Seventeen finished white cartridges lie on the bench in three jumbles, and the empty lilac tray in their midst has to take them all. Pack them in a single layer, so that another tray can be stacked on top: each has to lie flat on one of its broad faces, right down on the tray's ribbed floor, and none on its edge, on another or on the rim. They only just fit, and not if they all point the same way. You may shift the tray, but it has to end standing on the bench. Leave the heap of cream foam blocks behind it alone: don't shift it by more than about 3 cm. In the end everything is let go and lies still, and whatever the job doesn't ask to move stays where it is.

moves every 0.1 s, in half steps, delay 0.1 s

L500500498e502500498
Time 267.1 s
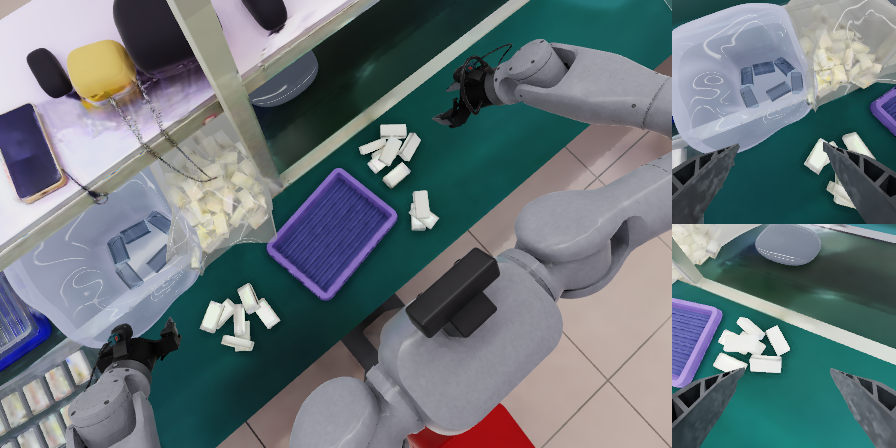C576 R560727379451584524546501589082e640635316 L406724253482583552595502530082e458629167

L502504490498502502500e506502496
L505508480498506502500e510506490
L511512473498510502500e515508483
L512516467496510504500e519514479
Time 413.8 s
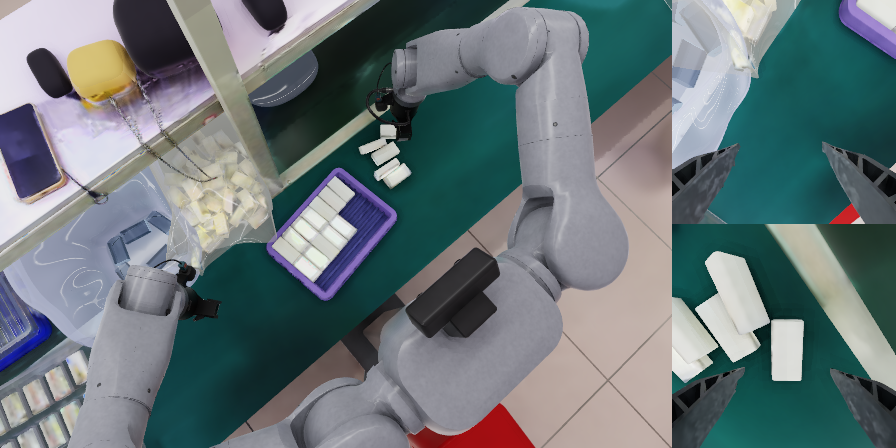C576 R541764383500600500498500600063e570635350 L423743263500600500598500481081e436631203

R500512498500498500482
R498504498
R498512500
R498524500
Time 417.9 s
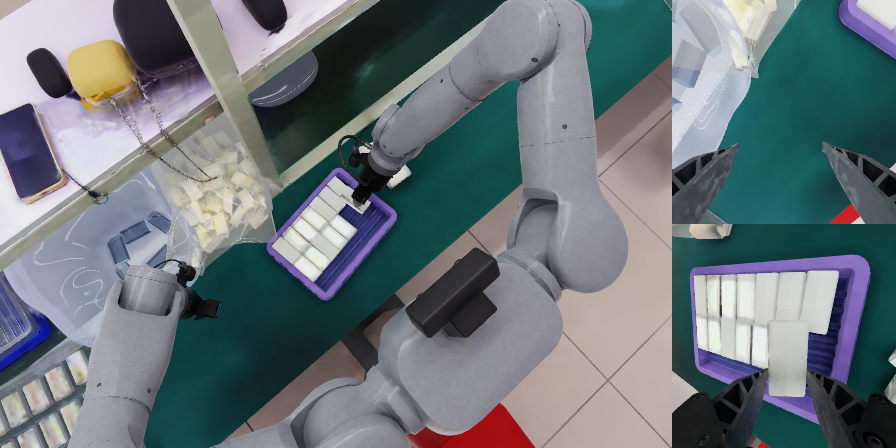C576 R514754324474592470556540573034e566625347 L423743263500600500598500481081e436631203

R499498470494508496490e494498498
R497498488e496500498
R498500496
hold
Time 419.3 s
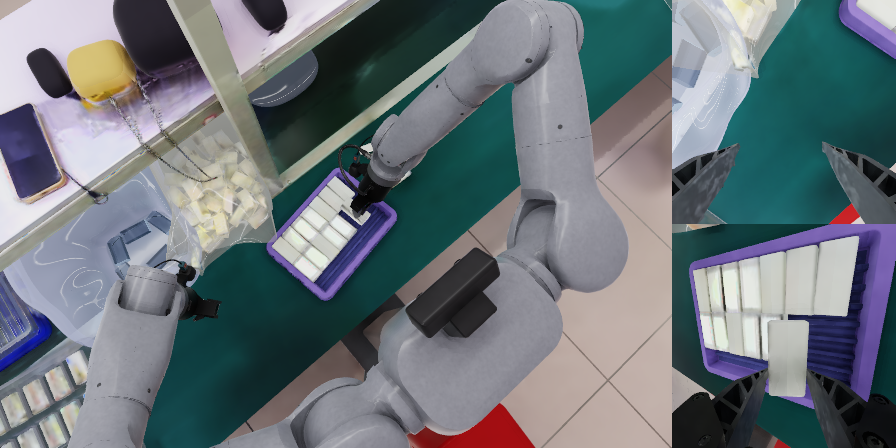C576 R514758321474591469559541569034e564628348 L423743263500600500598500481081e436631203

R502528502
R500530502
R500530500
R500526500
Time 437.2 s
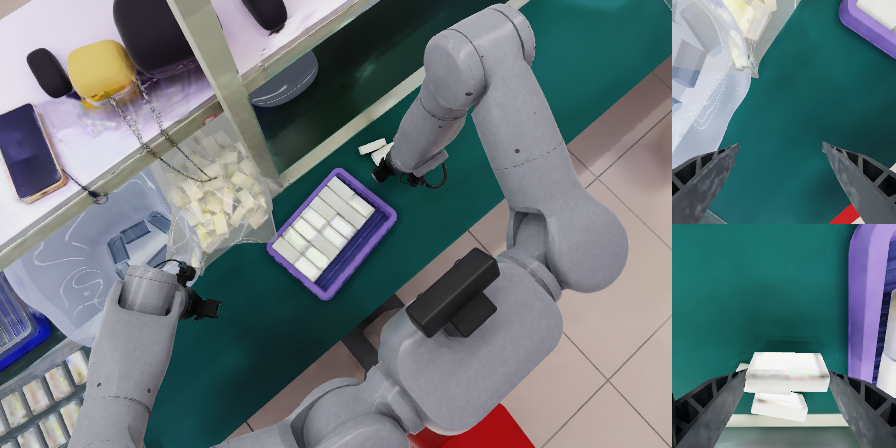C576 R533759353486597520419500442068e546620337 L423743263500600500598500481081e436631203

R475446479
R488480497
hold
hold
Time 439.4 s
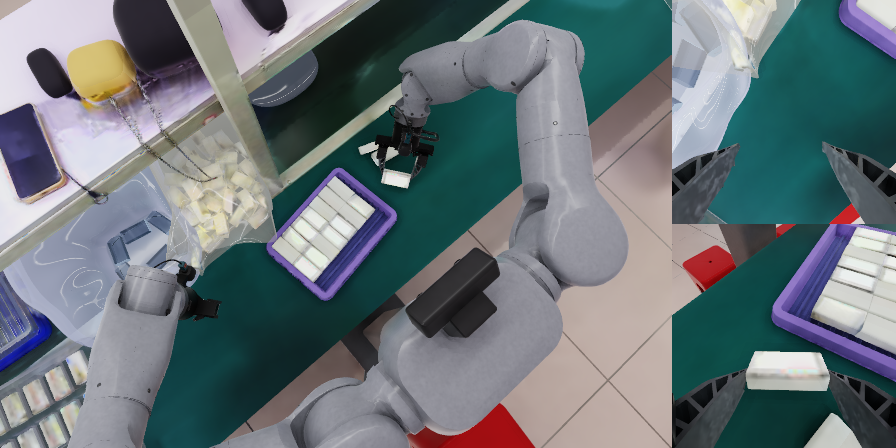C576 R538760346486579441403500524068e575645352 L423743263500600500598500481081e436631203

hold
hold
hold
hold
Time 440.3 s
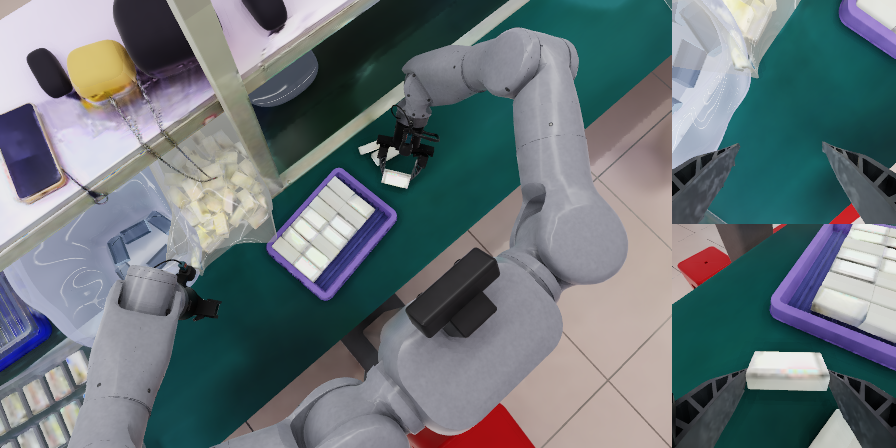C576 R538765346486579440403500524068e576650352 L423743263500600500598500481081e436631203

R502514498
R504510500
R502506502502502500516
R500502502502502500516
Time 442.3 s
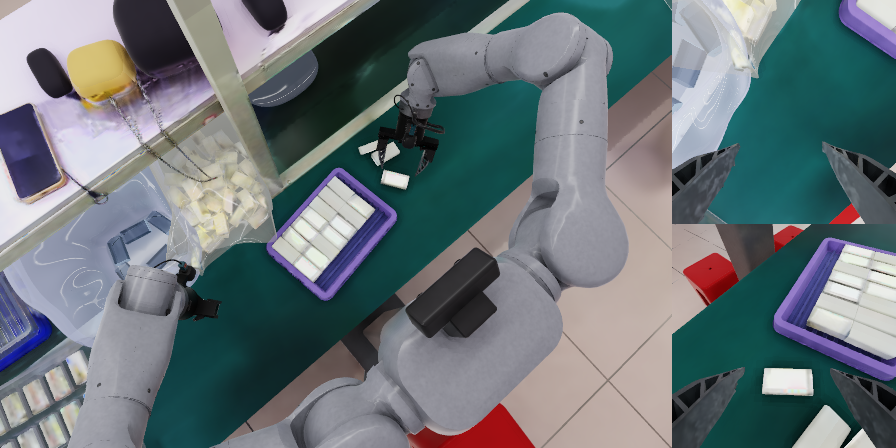C576 R539752347485579440403500525082e585642352 L423743263500600500598500481081e436631203

R500500496e500498500
R498506494504502496500e498494500
R498516490510504490500e494492500
R495520486515502487500e490488500
R495524484519502487500e488484499
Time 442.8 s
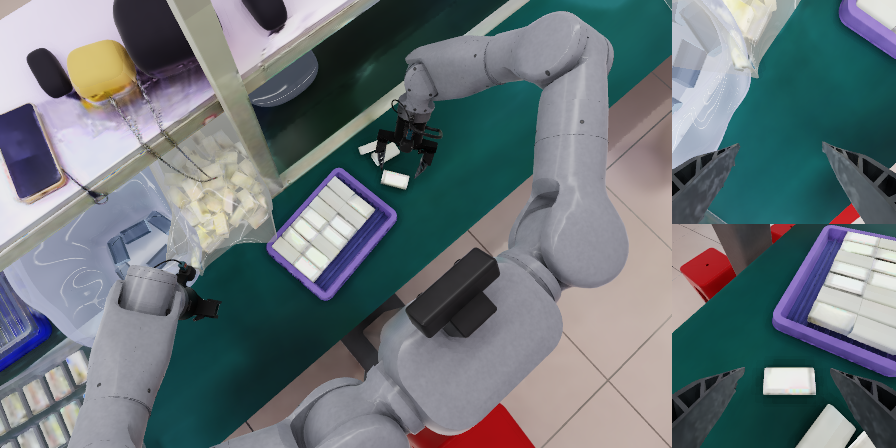C576 R538756345489585448404505528082e584640352 L423743263500600500598500481081e436631203

R497526484523502487500e484482499
R501526488527500487500e484480499
R502524494531496486500e482478497
R502518500534496490500e482478497
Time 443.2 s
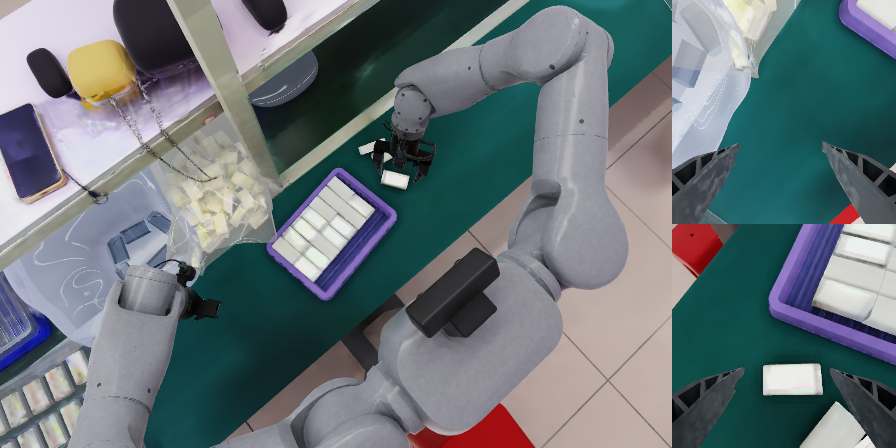C576 R539761345497594466405508531082e582637351 L423743263500600500598500481081e436631203

R502512502534494494500e484476497
R502506506534492496500e486478497
R498502508530492499500e488482497
R498498508526492501500e490484496
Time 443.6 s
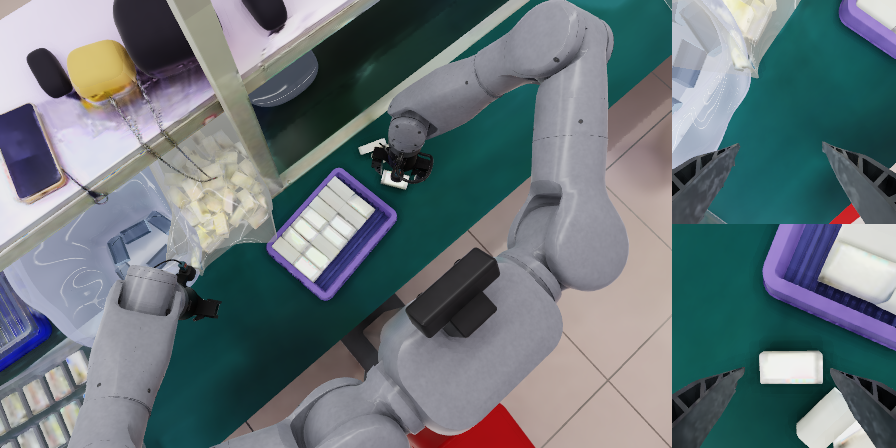C576 R539763347500600490404503529082e580633351 L423743263500600500598500481081e436631203

R498496506520494501500e492486496
R498496502510496500500e494492498
R500498500e496496498
hold
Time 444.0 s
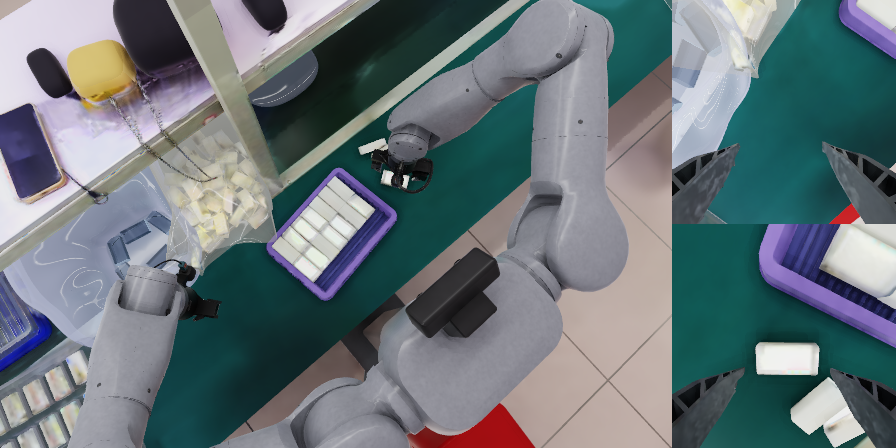C576 R539763348500600499403500526082e578632350 L423743263500600500598500481081e436631203

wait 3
R500512500
R500524500
R500530500
R500530500
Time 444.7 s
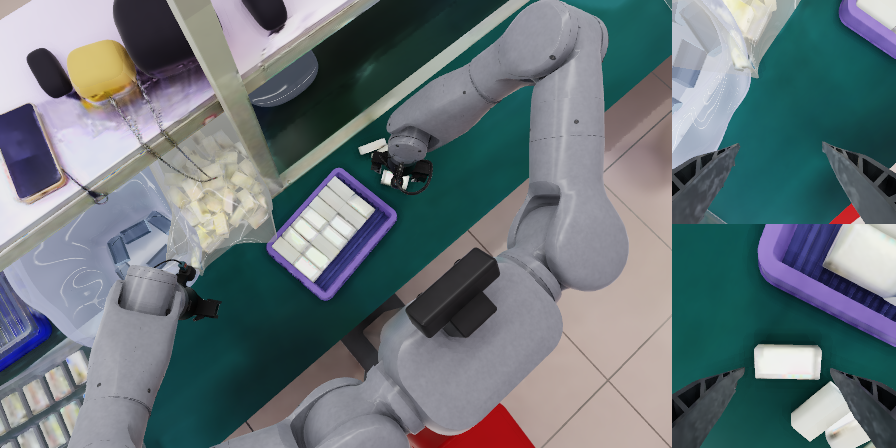C576 R539766348500600499403500526082e577634351 L423743263500600500598500481081e436631203

R500520500
R500512500
R498508502
R498506502502500500476
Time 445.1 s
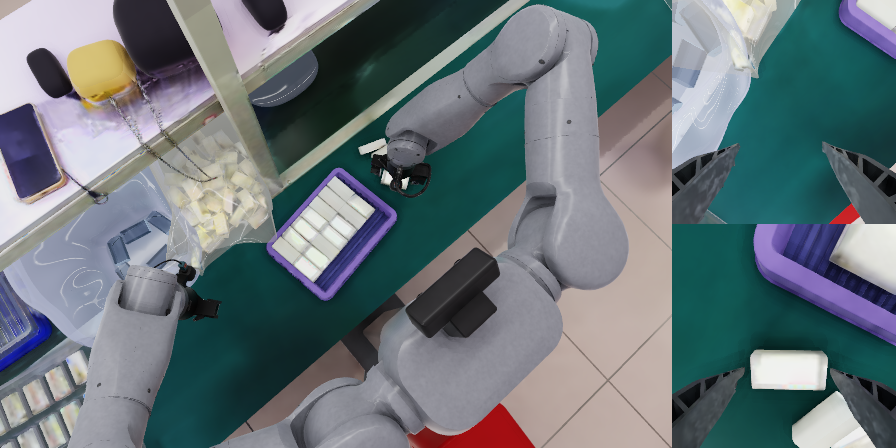C576 R539769348500600499403501526082e575636351 L423743263500600500598500481081e436631203

R498502502502500500476
R498502500500498502487
R498502500500498502491
R500500498500500500491
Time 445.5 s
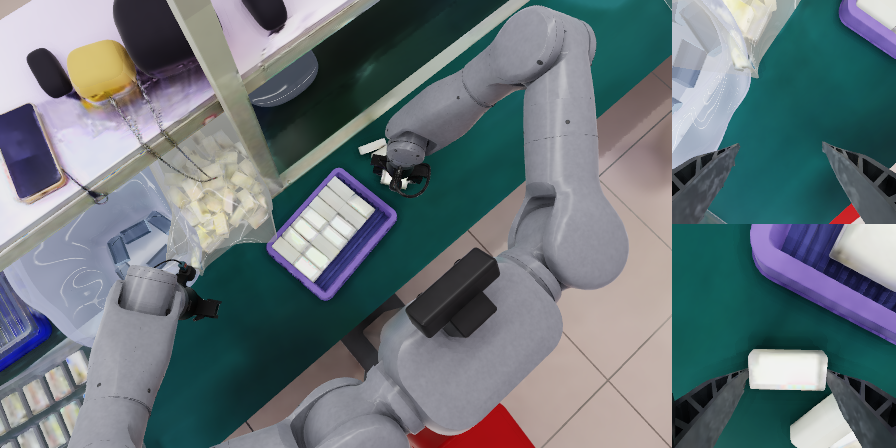C576 R539769348500600500403500525068e576636351 L423743263500600500598500481081e436631203

R500500500500500500491
R500476500
R500450500
R481426489
R465416476
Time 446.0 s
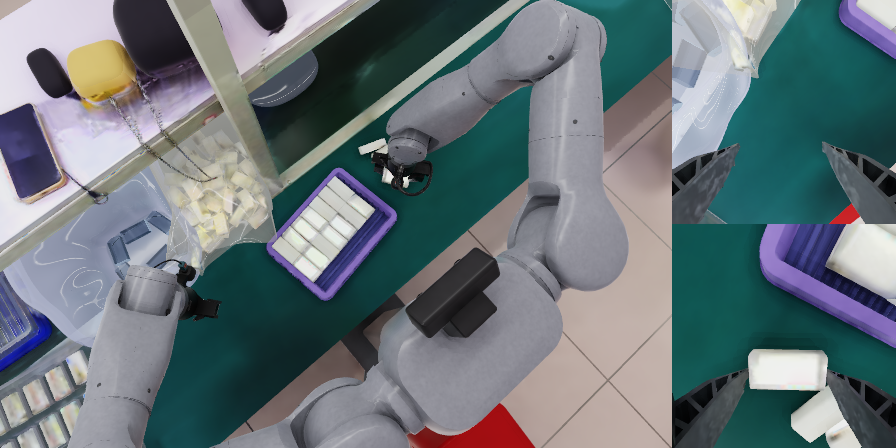C576 R538761347501600500403501525068e577631350 L423743263500600500598500481081e436631203

R471446483
R486480499
hold
hold
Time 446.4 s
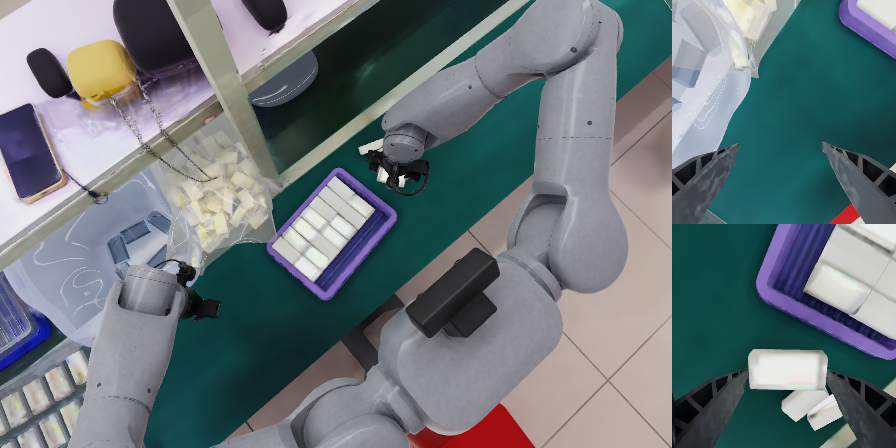C576 R534755345500600500403500524068e576627349 L423743263500600500598500481081e436631203

hold
R488500491500492500490e488502501
R454504466500468502490e458508500
R410510424500436504490e420520498
R380514372496412508490e387534491
R367518322493400512490e371546480
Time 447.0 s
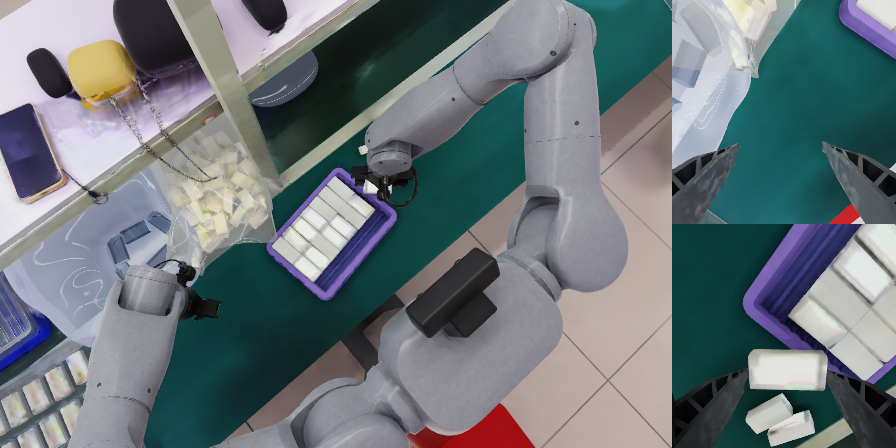C576 R518756332496600500401496485068e565630347 L423743263500600500598500481081e436631203

R378514288489400515490e370558468
R399506273487408517490e384560461
R428496301487428517490e410552460
R461494364488456511490e445534473
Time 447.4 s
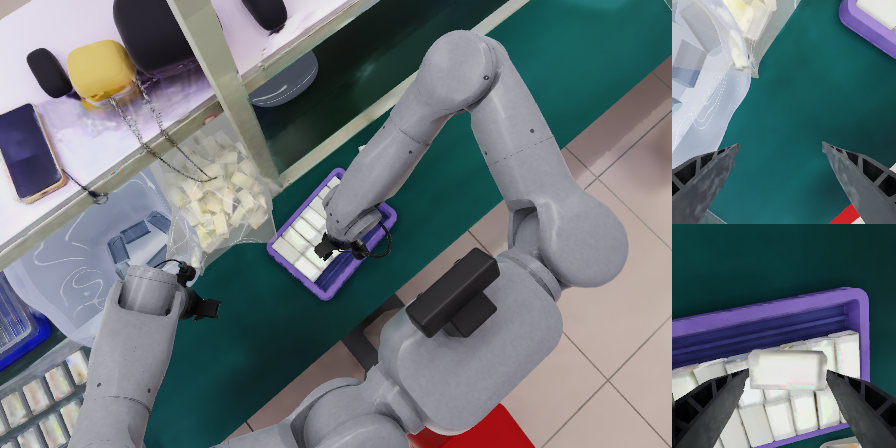C576 R496756288487598486433481429068e544639342 L423743263500600500598500481081e436631203

R487498441494482504490e477516487
R499500484
hold
hold
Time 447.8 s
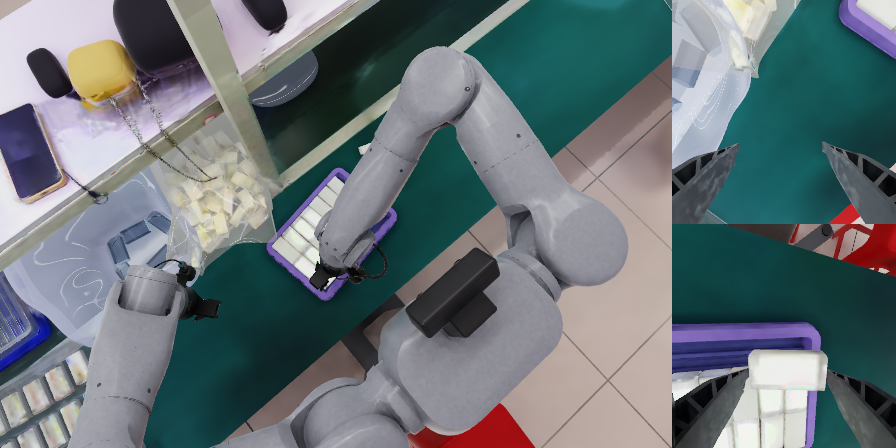C576 R495756284486598484437479426068e539643340 L423743263500600500598500481081e436631203

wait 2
R498512498
R496524500502500500490
R496522502
R498524502
R500528502
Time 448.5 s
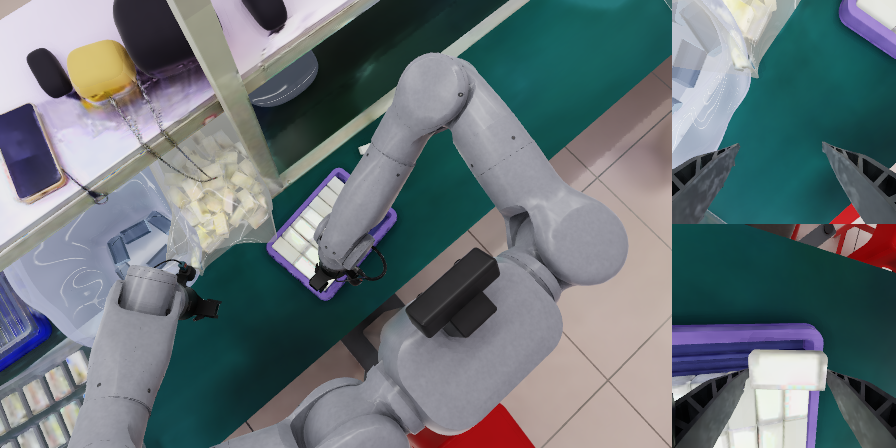C576 R495760283486598485437479425068e538645339 L423743263500600500598500481081e436631203

R502532502
R500528502
R498522504
R496516506
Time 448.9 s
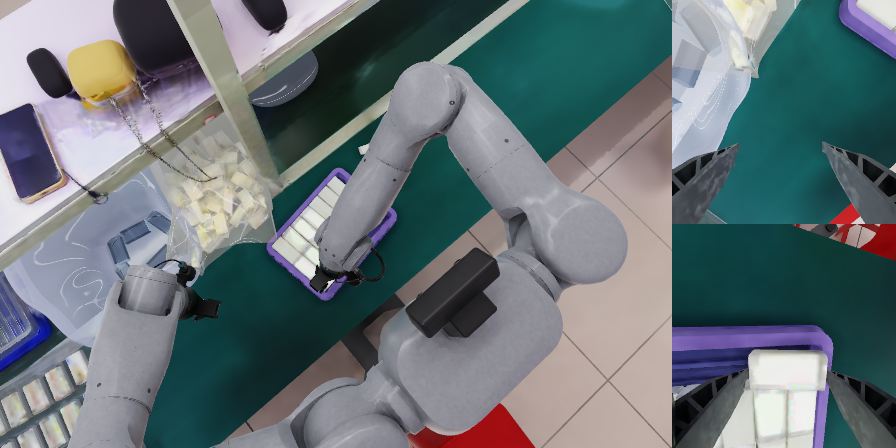C576 R495765284486598485436480425068e537648338 L423743263500600500598500481081e436631203

R498510504502500500514
R500504502502500500509
R500502502500500500505
hold
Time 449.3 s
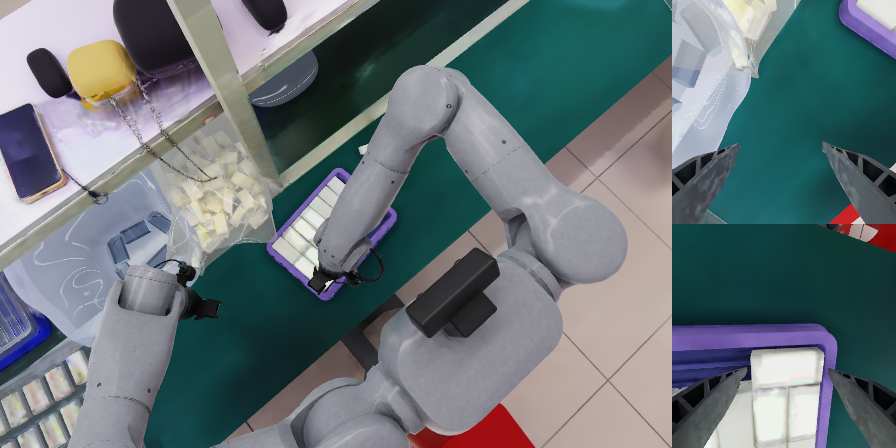C576 R494766284486598485437480425077e537649338 L423743263500600500598500481081e436631203

R500502504
R500502504
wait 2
R500482502
R500462502
R505424518500500500506
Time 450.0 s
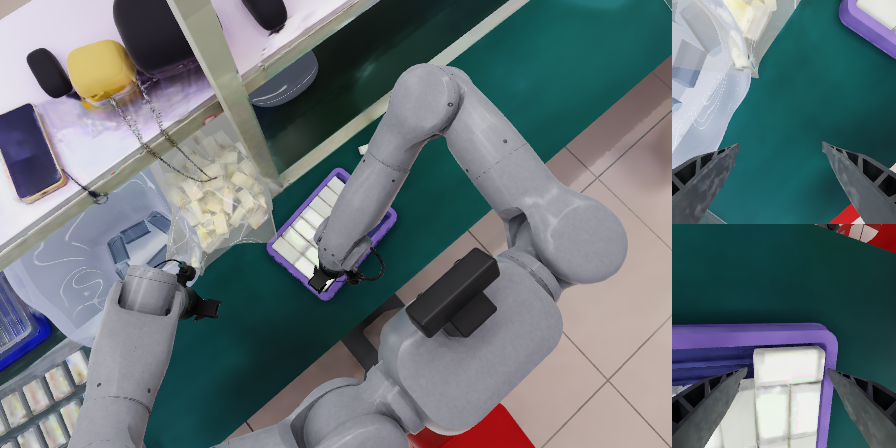C576 R494763284487598485436480425077e539646339 L423743263500600500598500481081e436631203

R512398535500500502506
R504432532
R499476514
R502496500
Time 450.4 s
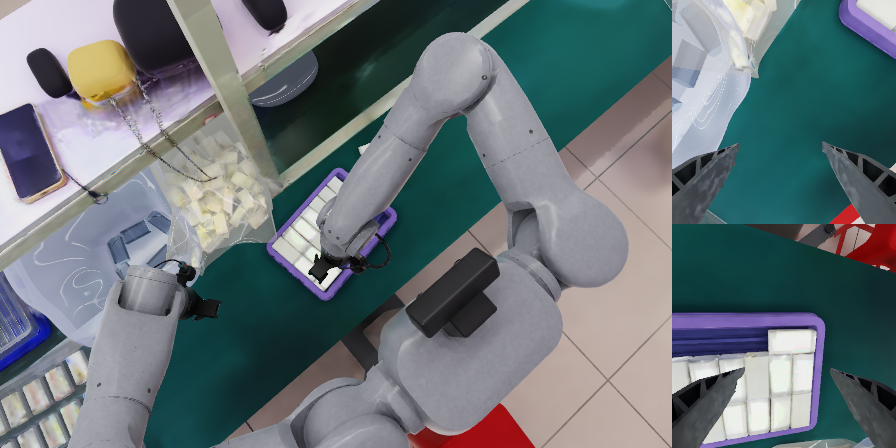C576 R496751289486598485437480425082e544637342 L423743263500600500598500481081e436631203

R502498498
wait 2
R499502520502504500500e508500504
R496512582504510500500e533500518
R502526666508518498500e568502533
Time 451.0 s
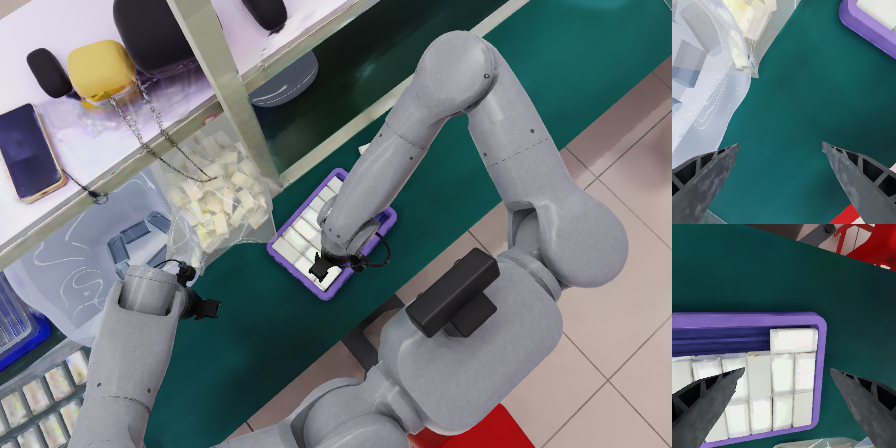C576 R496752294486598486436480426082e549637344 L423743263500600500598500481081e436631203

R529536737514528495500e596506539
R577540769516532491500e616508539
R629540764513534485500e624512530
R661534731509534482500e617512518
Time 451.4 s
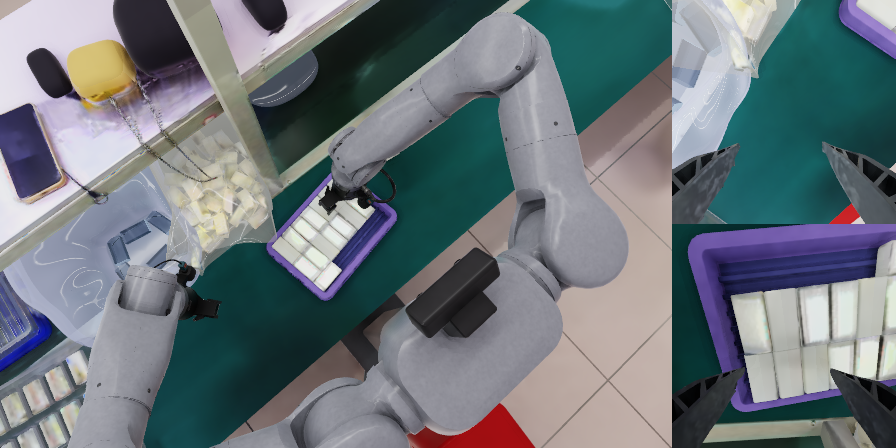C576 R514760349493600498421493439082e569639350 L423743263500600500598500481081e436631203

R660524671505528482500e595510510
R613514603503518488500e562508503
R548506542502508496500e526504501
R508502510
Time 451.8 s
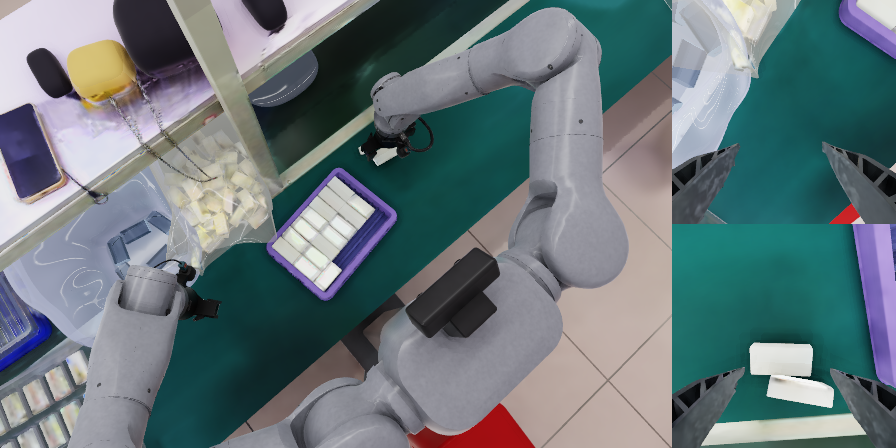C576 R533763366500600500415500448082e580640352 L423743263500600500598500481081e436631203

hold
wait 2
R500512502
R500524502
R502530500
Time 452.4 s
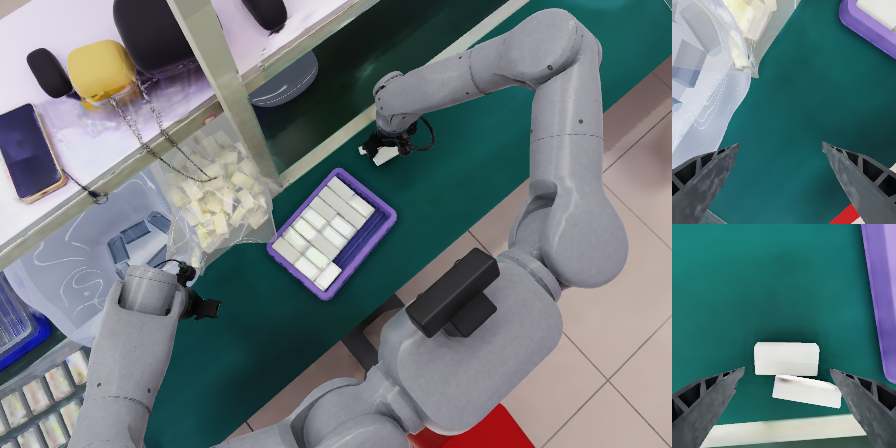C576 R533766367500600500415500448082e580641352 L423743263500600500598500481081e436631203

R500530500
R500520500
R498510498
R498506500
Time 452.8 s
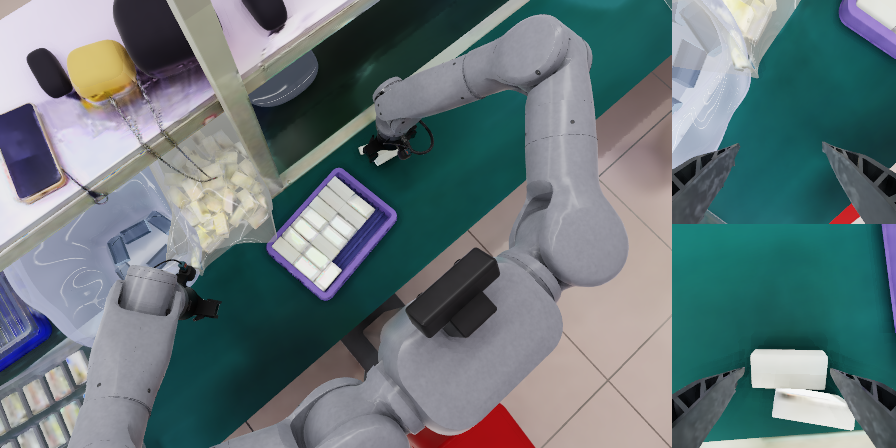C576 R533769367500600500415500448082e579644352 L423743263500600500598500481081e436631203

R496504500500500500476
R498502500500500500476
R496500500500500500487
R498500500500500500491
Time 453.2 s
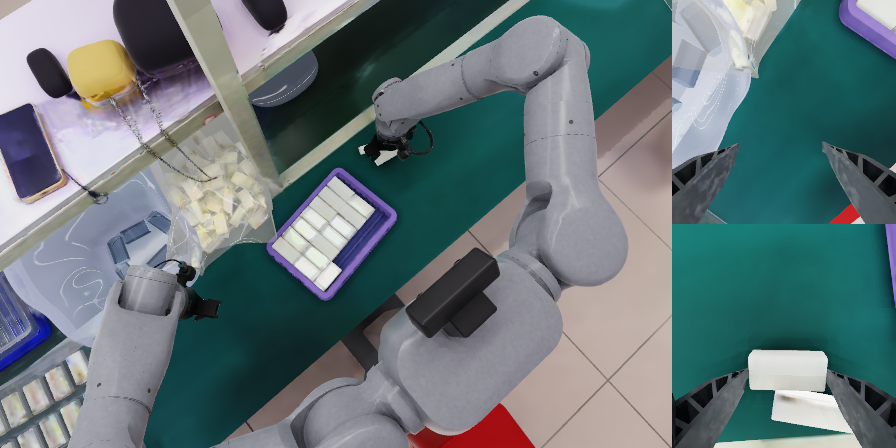C576 R533769367500600500415500448068e579643352 L423743263500600500598500481081e436631203

R498500498500500500491
R498500498500500500491
R498476498
R498452498
R489436488
R481436475
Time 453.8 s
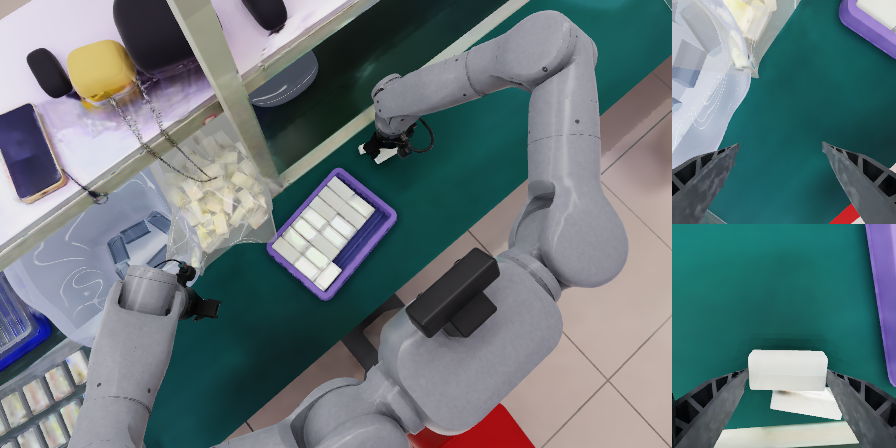C576 R532760365501600500415501448068e581638351 L423743263500600500598500481081e436631203

R474436465
R472434467
R483460481
R492486496
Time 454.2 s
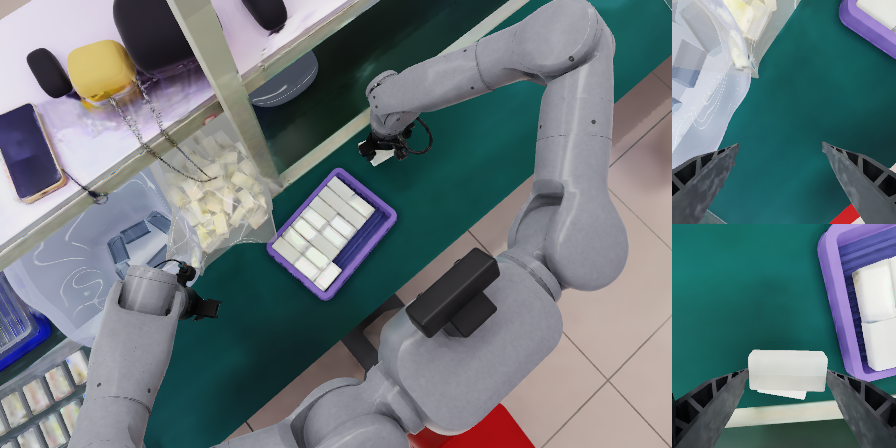C576 R528751359500600500415500448068e582634351 L423743263500600500598500481081e436631203

hold
hold
R483502479500496504490e490500500
R440512415496486508490e452498500
R400522331491472514490e404500495
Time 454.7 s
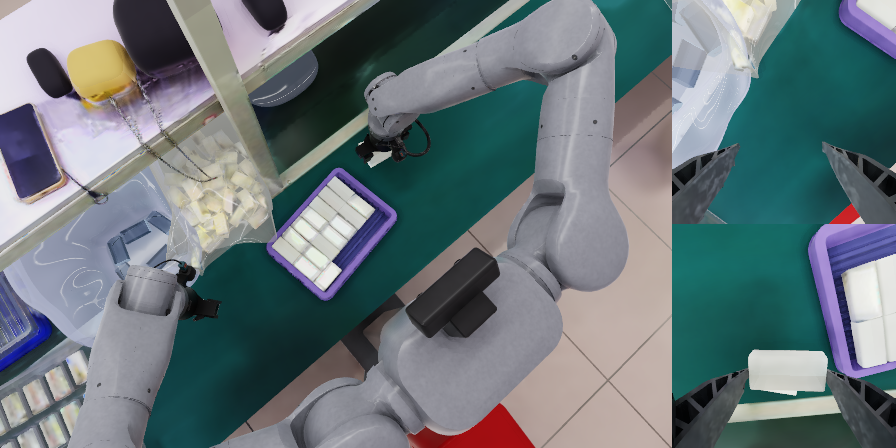C576 R523752354497600500416497446068e577633350 L423743263500600500598500481081e436631203

R397528261487460517490e371506486
R429524235483458515490e367512474
R468516257480464509490e384516469
R496508338486474505490e423514476
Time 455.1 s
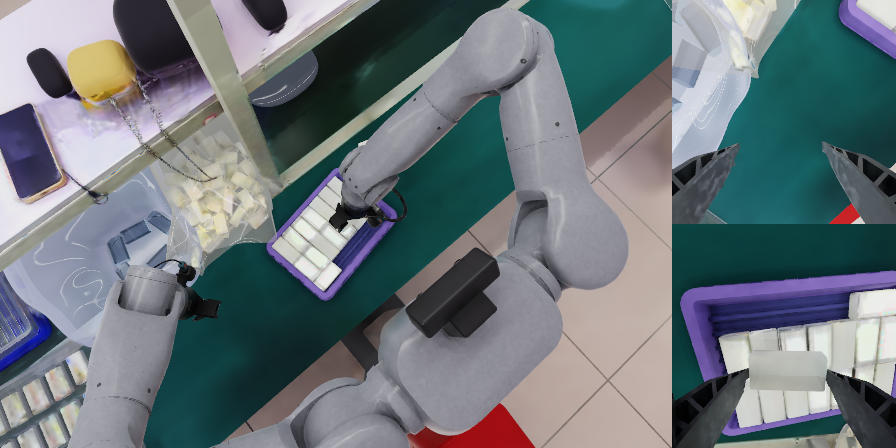C576 R506756306486598487432481429068e558634347 L423743263500600500598500481081e436631203

R505504428494486502490e465506488
R503502482
hold
hold
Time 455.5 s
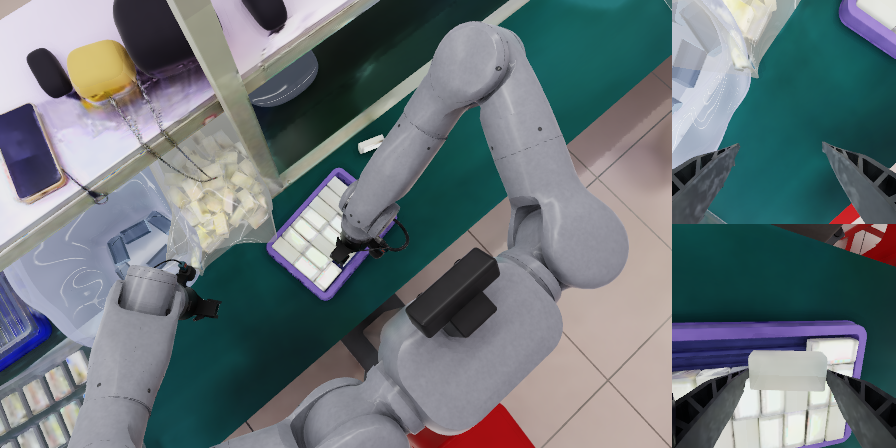C576 R506756298486598484437479426068e551635345 L423743263500600500598500481081e436631203

hold
R502510498
R504520498502500500490
R502528500
R502530500
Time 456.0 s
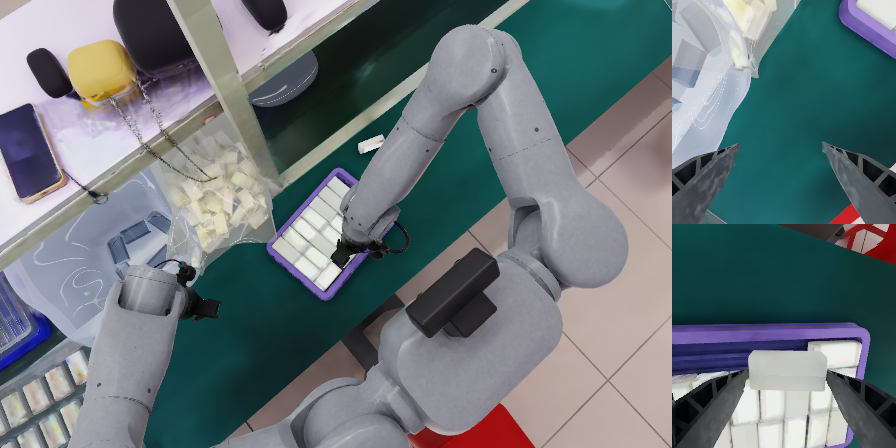C576 R507759297486598485437479425068e549637345 L423743263500600500598500481081e436631203

R500530502
R500528502
R498522504
R496516504
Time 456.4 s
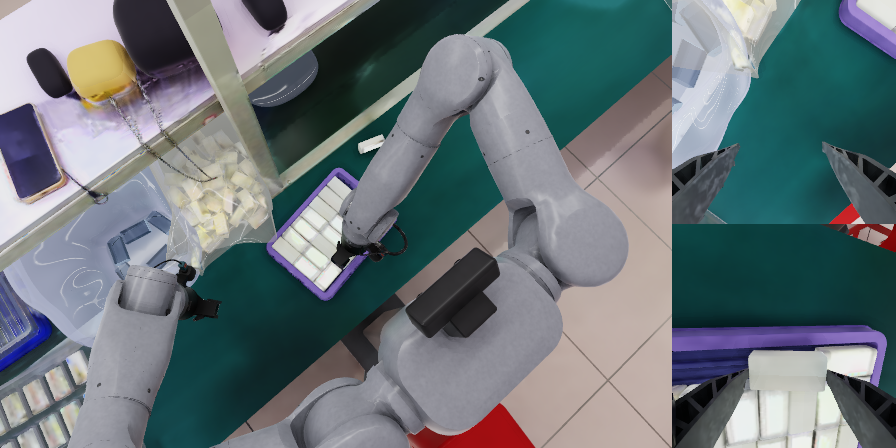C576 R507765297486598485437479425068e548641344 L423743263500600500598500481081e436631203

R496508504500500500514
R500504502500500500510
R500502502500500500505
hold
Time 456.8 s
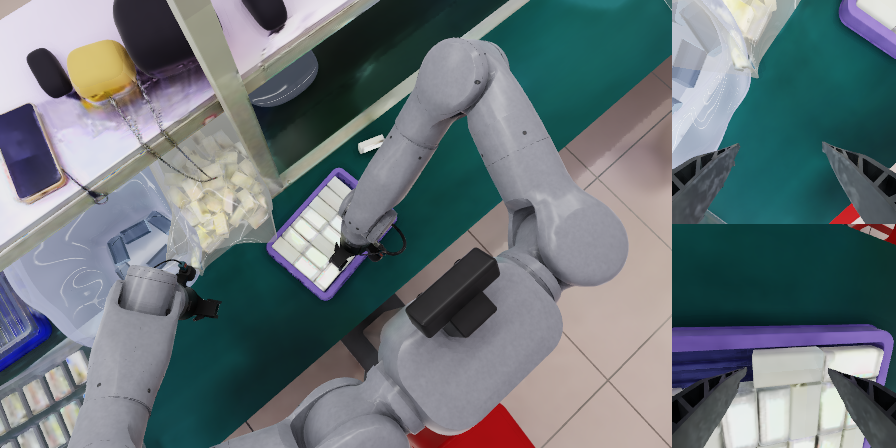C576 R506765297486598484437479425077e547642344 L423743263500600500598500481081e436631203

hold
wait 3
R500480500
R500462500
R503426520500500500506
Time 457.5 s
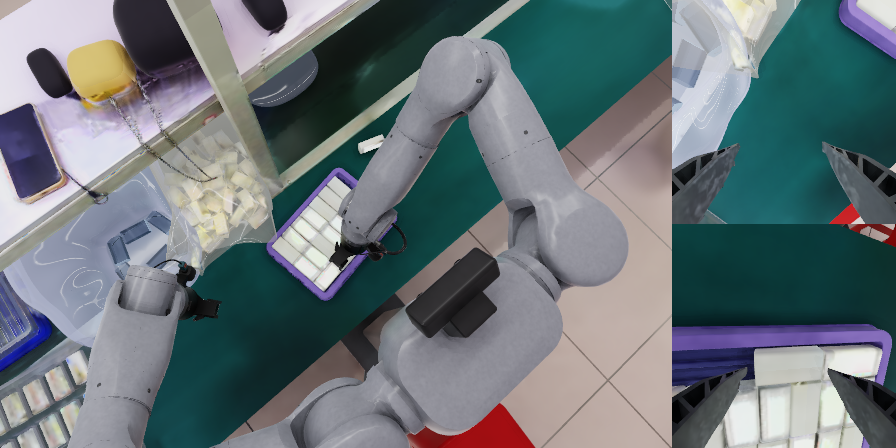C576 R507762297487598485437480425077e549638345 L423743263500600500598500481081e436631203

R508400540500500500506
R498430534
R493472516
R500496500
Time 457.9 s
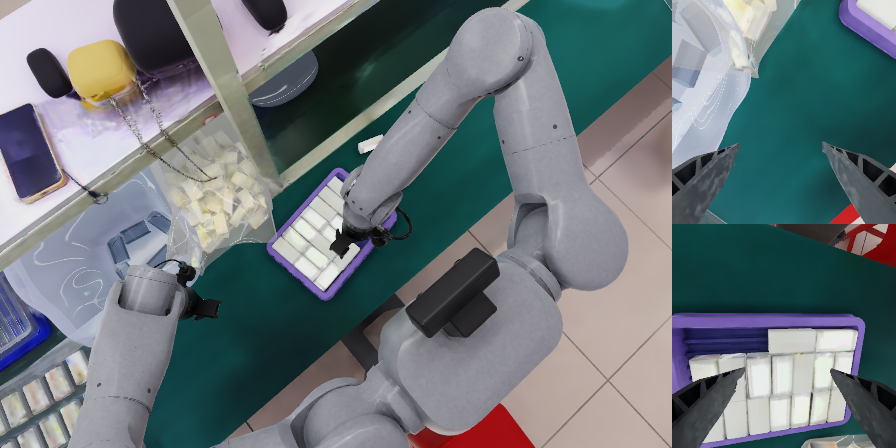C576 R507750303487598485437480425082e556629346 L423743263500600500598500481081e436631203

hold
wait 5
R494504540506508502500e516504507
R487514641520530505500e553514520
R506526756534556506500e596528530
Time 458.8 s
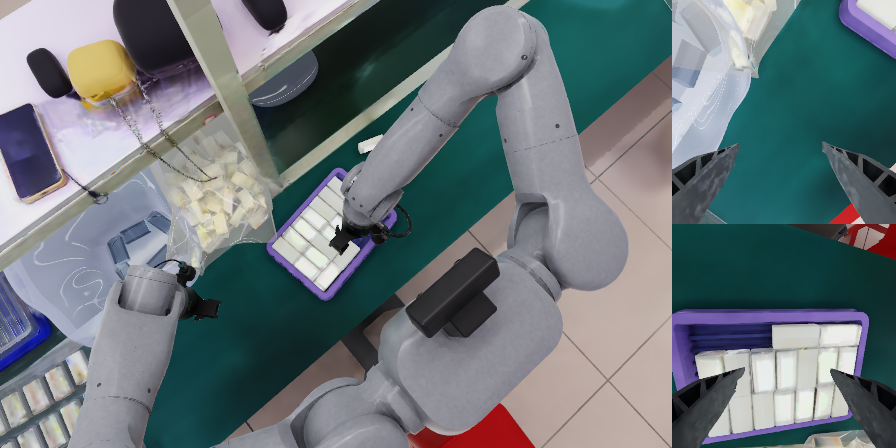C576 R506751314484598492432483429082e561631347 L423743263500600500598500481081e436631203

R563532815540570500500e621536528
R563522695524546497500e579524516
R586518656520538495500e568522507
R584514634518532493500e558518503
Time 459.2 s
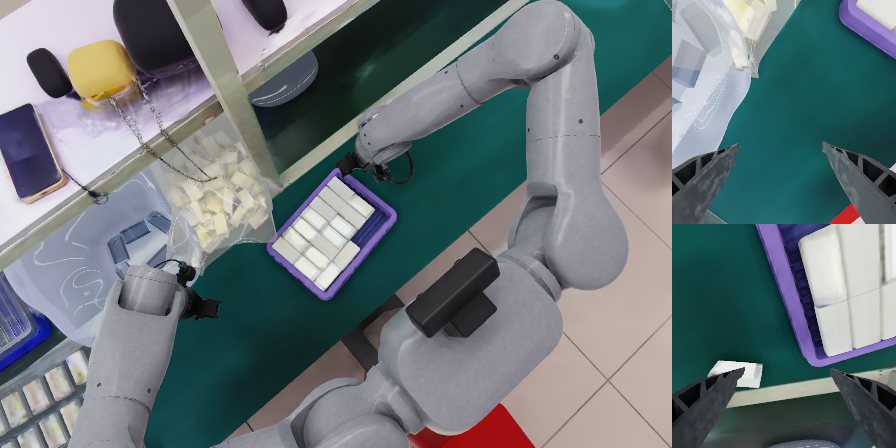C576 R519755363488597520409498458082e578635351 L423743263500600500598500481081e436631203

R560510585512522495500e538512502
R515504519
hold
hold
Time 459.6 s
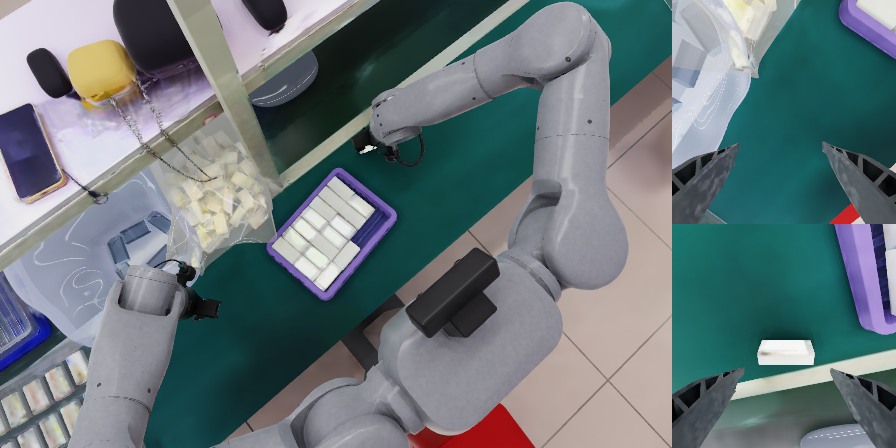C576 R524756370490597524407500463082e582637351 L423743263500600500598500481081e436631203

hold
R500512504
R498524506
R498530508
R496530506500498500500
R496528508
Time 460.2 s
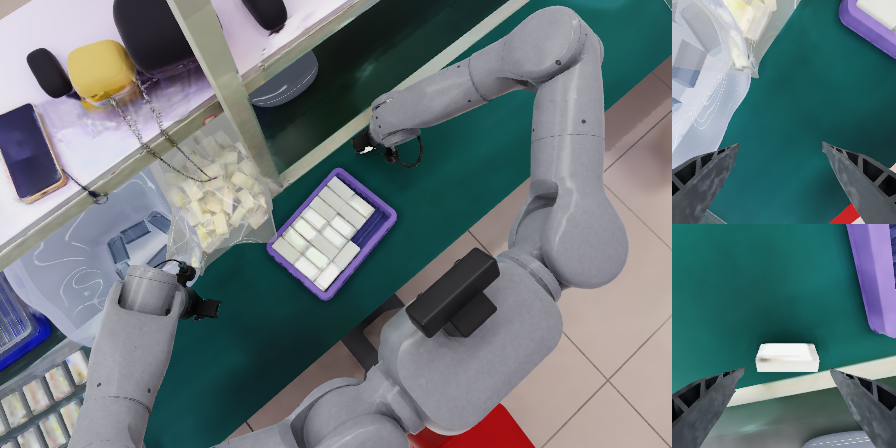C576 R524761371490597524407500463082e580640352 L423743263500600500598500481081e436631203

R496528508500496500500
R496530506
R498524504
R498516502
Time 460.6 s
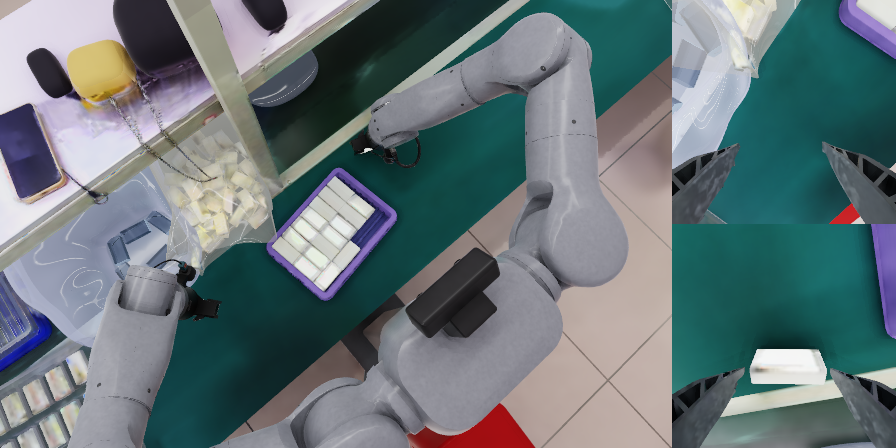C576 R524767372490597524408500462082e578643352 L423743263500600500598500481081e436631203

R496510504
R496504502500500500476
R496500500500500500476
R496500500500498500487
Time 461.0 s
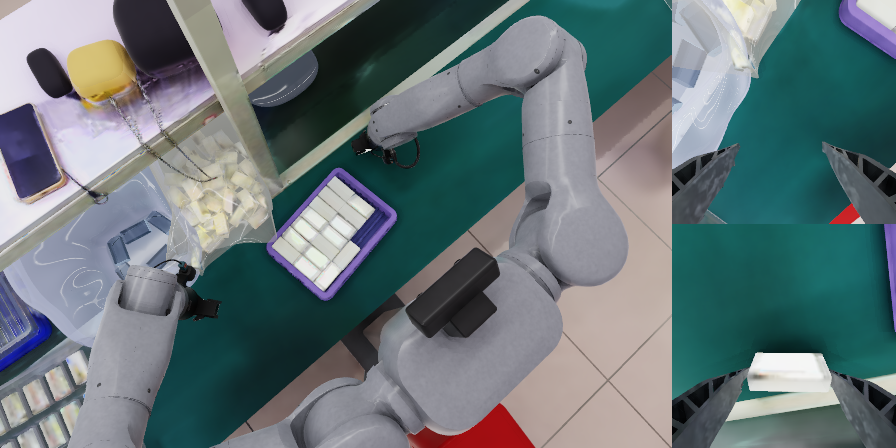C576 R524768373490597524408500462068e577644352 L423743263500600500598500481081e436631203

R498500500500498500491
R498500500500500500491
R500500500500500500491
R500476500
R500450500
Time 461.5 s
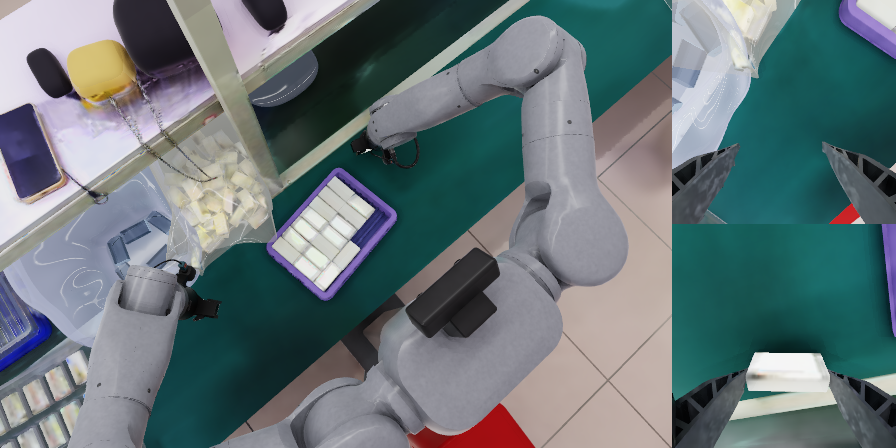C576 R523766372490597524408500461068e578642352 L423743263500600500598500481081e436631203

R489426482
R482416465
R483444473
R490478494
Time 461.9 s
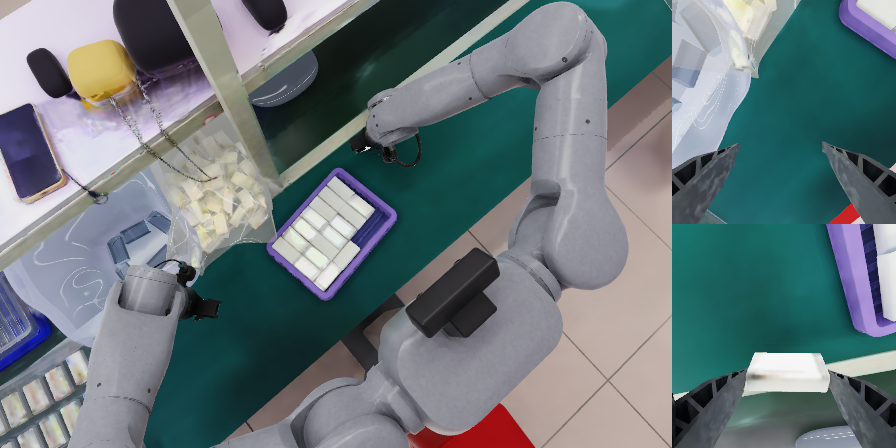C576 R521753368490597524408500461068e581636351 L423743263500600500598500481081e436631203

hold
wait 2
R502502500498504498490e500504500
R502508502494512496490e498514502
R500516502486520495490e498530504
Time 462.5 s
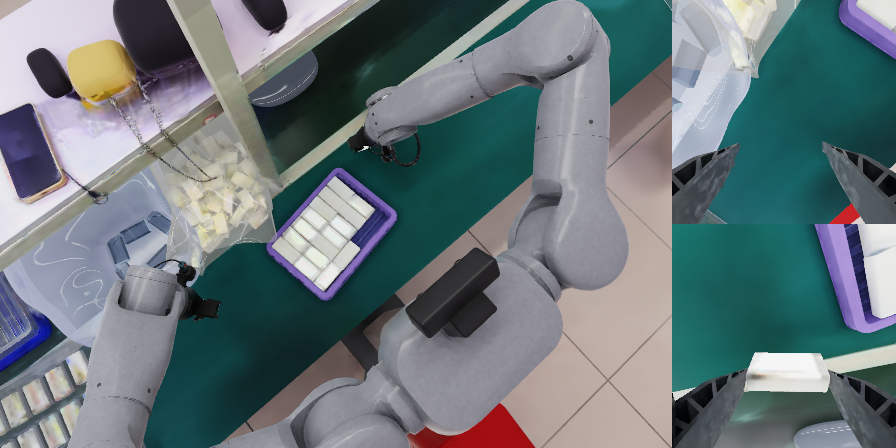C576 R521753368492597522406500465068e581637351 L423743263500600500598500481081e436631203

R500524500478530493490e498546506
R502528496470540493490e500558504
R503530488460544494490e502566502
R503528482454546496490e506572500
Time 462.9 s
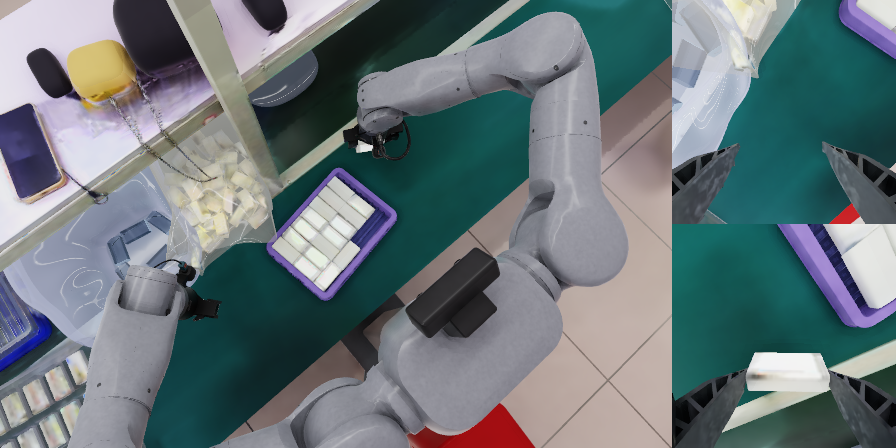C576 R521757366500600501401500490068e581647352 L423743263500600500598500481081e436631203

R503524478450548500490e510574496
R507520476446546505490e516574491
R511514483448544506490e518572489
R516510491452542510490e519566485
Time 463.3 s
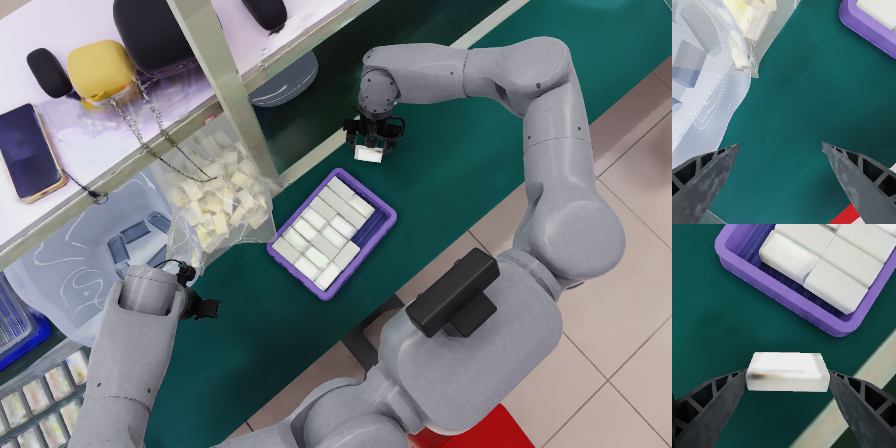C576 R521760362492593465402500522068e584660351 L423743263500600500598500481081e436631203

R518506495457538512490e519556485
R522506503467532512490e517546485
R518504505476524509490e515534487
R514504503486514505490e510522492
